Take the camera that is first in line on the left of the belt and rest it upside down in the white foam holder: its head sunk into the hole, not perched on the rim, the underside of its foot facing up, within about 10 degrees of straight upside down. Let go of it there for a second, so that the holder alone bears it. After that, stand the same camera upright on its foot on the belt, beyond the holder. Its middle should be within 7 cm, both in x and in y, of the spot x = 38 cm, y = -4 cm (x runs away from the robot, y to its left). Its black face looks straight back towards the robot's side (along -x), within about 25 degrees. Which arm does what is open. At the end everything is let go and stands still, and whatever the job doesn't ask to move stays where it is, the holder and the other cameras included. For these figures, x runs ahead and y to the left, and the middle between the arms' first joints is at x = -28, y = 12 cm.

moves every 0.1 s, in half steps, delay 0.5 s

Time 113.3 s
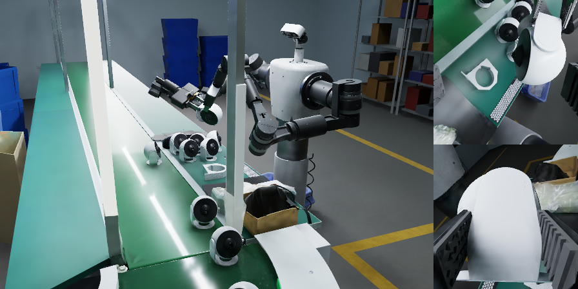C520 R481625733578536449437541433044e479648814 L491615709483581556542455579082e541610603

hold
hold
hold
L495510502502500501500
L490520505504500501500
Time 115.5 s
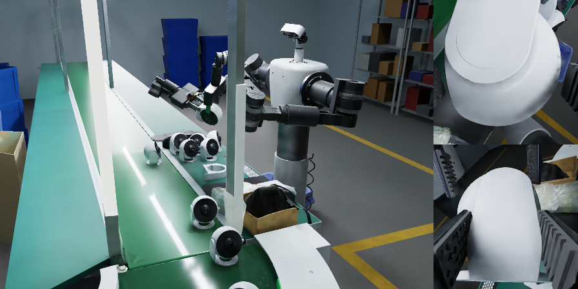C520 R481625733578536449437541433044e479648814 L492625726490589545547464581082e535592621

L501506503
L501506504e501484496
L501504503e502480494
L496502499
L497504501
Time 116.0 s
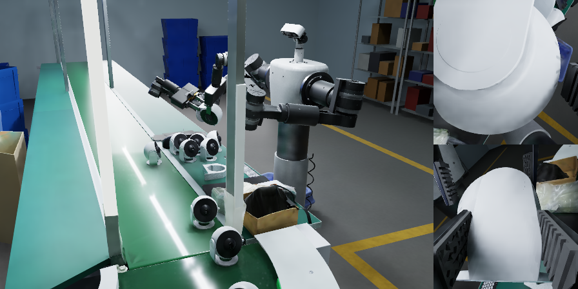C520 R481625733578536449437541433044e479648814 L493627728490589545547464581082e535590621

L499504502
L501504503
L499504502
L499504502e501484496
L499504502e504480495
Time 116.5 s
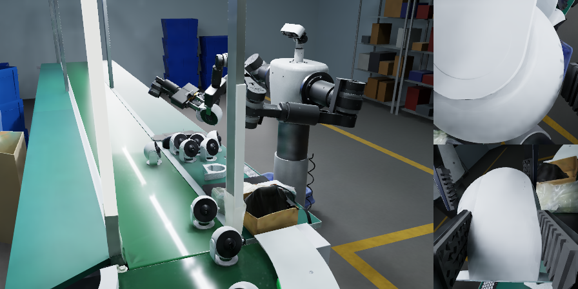C520 R481625733578536449437541433044e479648814 L493628729490589545547464581082e535588621

L498502499
L500502500499500502460
L500500500500500500460
L500500500500500500460
L500500500500502500460
L500500500500502500460
hold
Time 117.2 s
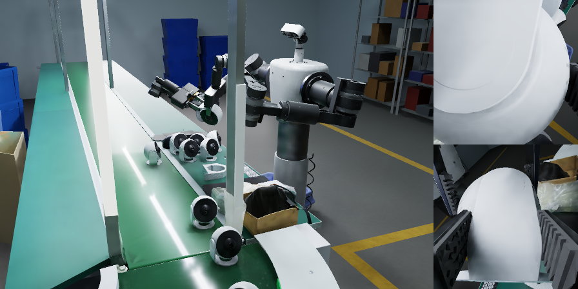C520 R481626734578536449438542434044e479648814 L493629729490589545547464581078e535586621

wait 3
R500502500498500499537
R500502500500500500537
R500500500503500499529
R500500500500500500509
hold
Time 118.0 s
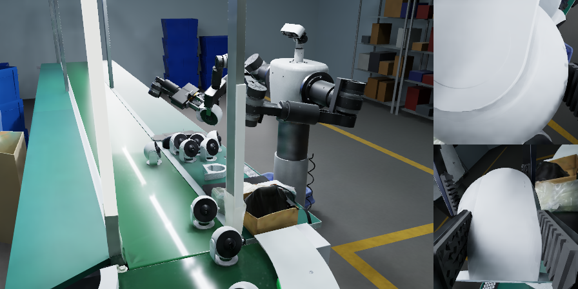C520 R481626733578536449438542434044e479648814 L493629729490589545547464581078e535586621

hold
hold
hold
hold
hold
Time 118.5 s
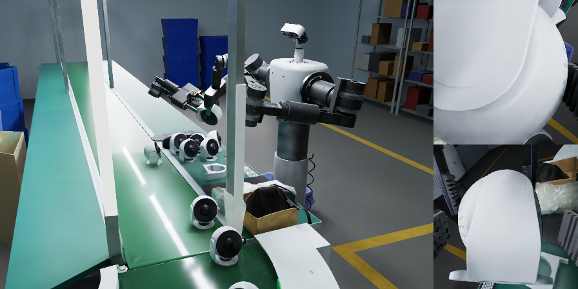C520 R481625733578536449438540433080e477646814 L493629729490589545548464580078e535586621

hold
R479492511e490484503
R435476538e470452512
R403456561e457424518
R419456553e464432517
R463474525e484466509
R491492507
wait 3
L498504499501496496490e501502498
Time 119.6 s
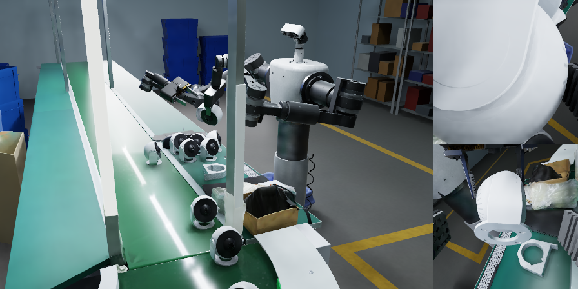C520 R465617744577536448437540433080e472637817 L493629729490589545548464580078e535586621

L492518499505484485490e499512497
L482534498510472472490e499524497
L469550497517458459490e499536497
L459564496520446450490e499546496
L450576490522436440490e499554496
L442584485523428432490e501560498
L431590479524422428490e503566499
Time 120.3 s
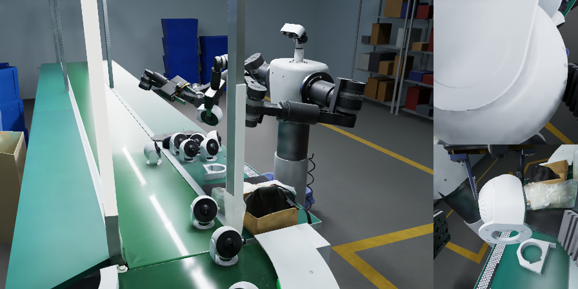C520 R465617744578536448437540433080e472636817 L492632730495588548535457583078e535589621

L423596472525418426490e505568498
L418604462523416425490e506570500
L414608449523416425490e510570502
L415608441524418430490e512568502
L420608434521424435490e512564502
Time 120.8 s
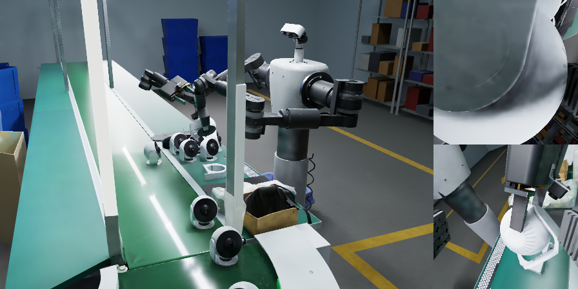C520 R465617744578536448437540433080e472636817 L476653727506572569445445563078e535603620

L430602430519432443490e514558503
L440592431517438453490e515550501
L454576439514450462490e513542498
L468558448510464472490e510532502
L481534470506478483490e506518502
